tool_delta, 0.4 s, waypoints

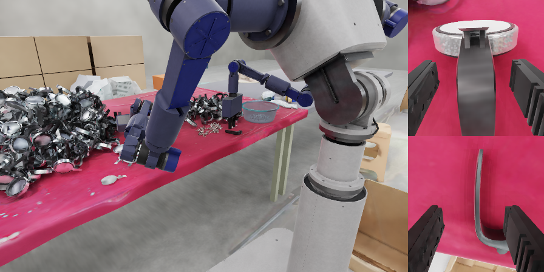R 137 435 1209, 0 100 0, 49 0 87, 34. L -336 431 1143, -29 62 72, 93 1 37, 40. Camera 483, 0 38 93, 100 1 0

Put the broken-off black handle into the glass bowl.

R498500534499499499499 L517502445499501500502
